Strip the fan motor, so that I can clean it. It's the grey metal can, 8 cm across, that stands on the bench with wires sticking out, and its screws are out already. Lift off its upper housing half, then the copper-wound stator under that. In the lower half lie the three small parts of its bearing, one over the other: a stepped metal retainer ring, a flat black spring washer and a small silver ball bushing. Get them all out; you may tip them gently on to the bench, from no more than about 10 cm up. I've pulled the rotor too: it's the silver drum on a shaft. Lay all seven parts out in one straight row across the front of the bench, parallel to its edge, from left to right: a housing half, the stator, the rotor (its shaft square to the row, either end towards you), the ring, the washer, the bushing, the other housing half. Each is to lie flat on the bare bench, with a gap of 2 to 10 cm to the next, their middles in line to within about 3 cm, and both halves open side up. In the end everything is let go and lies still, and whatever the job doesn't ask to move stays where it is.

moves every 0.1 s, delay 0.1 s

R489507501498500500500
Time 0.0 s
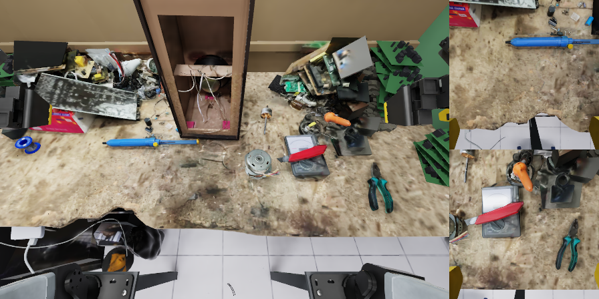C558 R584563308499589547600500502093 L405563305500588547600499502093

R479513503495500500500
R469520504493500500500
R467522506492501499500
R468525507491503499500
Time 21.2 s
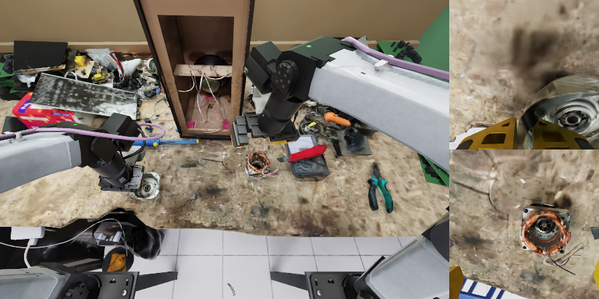C558 R520602318488599510598510518092 L431629297494600505600506500007

R514527487489506487500 L497509492494499503495
R513526487490505488500 L497508492495499503495
R513527488490504488500 L498505494496499502495
R513529488489504488500 L498502495497500502495
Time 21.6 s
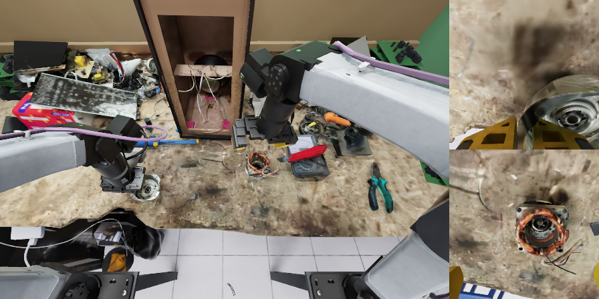C558 R521605317491599507599508514092 L431631296492600503600508501007

R513529487489504488500 L499500496
R512527487490503488500 L499499497
R512523487491503489500 L499499497
R512521487491502490500 L499499498
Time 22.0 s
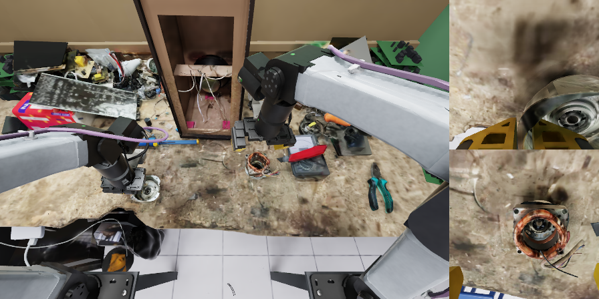C558 R521607317493600506599506511092 L431631295491600501600509501007

R513521487491502490500
R513521487491502490500
R513521487491502490500
R512519488492501491500 L500499502
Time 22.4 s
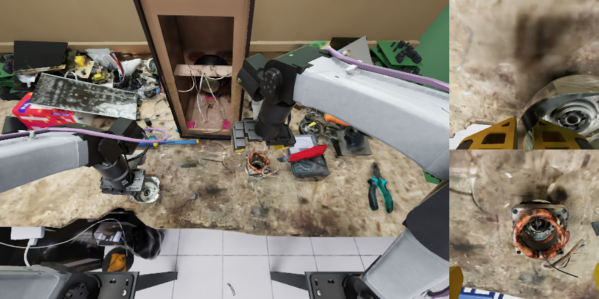C558 R521608317495600505599505510092 L430632294490600500600510501007

R510513489493501493500 L500499502
R507507491496500495500 L500499502
R504504494497500497500 L501499502
R502502496 L501499502
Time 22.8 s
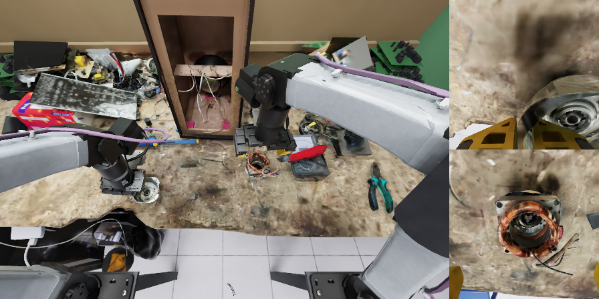C558 R524612315501600499600499509092 L430632294490600499600510501007

R501501499 L501499502
L500499502
L500499502
L501499502
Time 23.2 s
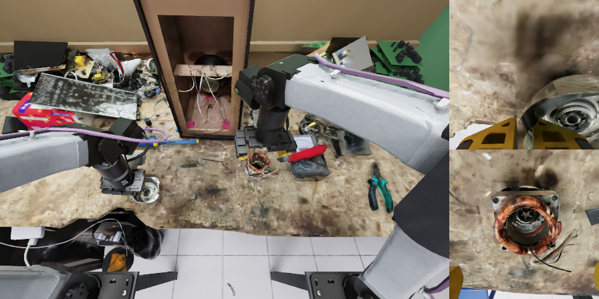C558 R524612314503600498600498510092 L430632294490600499600510501007

L500499502
L500499502
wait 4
R500510501 L500502500
R499520502501499501500 L500504500
R499529503501498501495 L500506500
R496531508503497502495 L500508500
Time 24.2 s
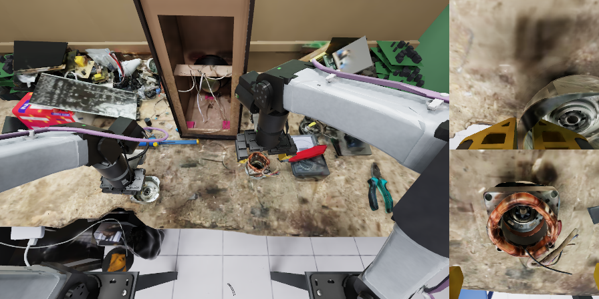C558 R525616312504600495599496510092 L430631295490600500600510501007

R493520511504497503500 L500510500
R493510511505497504500 L500511501
R493502511505498504500 L500510500
R494500509504498503500 L500508498
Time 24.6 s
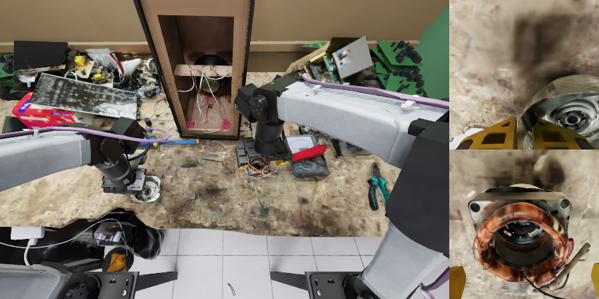C558 R525622312505600494599496511088 L431632295490600500600510501007

R495499507504498503500 L500507497500500500532
R495499507504498503500 L499507496500500500532
R496499506503499502500 L499507496500500500521
R497499504 L499506496
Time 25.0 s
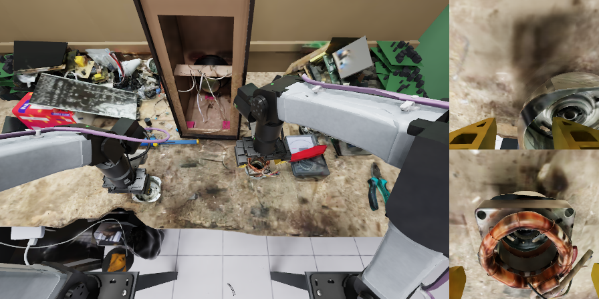C558 R524623314503600497599497512088 L431633295490600500600510501037

R498498502 L499504498
R499498501 L500502500
R500503500
R500507500
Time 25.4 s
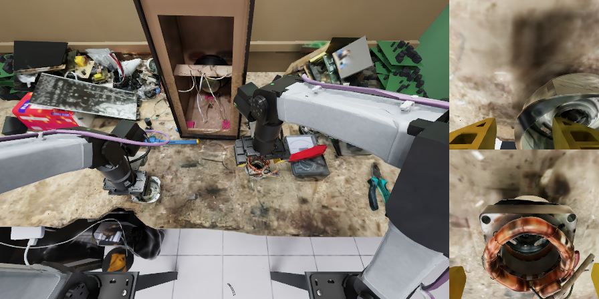C558 R524623314503600498599498512088 L430634295490600500600510501037

R500511500 L500489499
R500513499 L500477499
R500513500 L500463499
R500513500 L500449500
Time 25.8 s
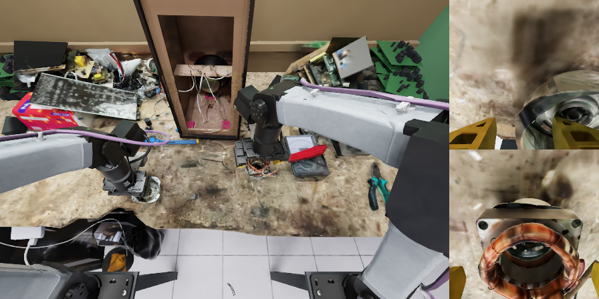C558 R524625314502600498599498512088 L430633294490599499599510501037

R500512500 L500447501
R500510500 L497446497
R500508499 L493447492498500500500
R501507499 L492445490
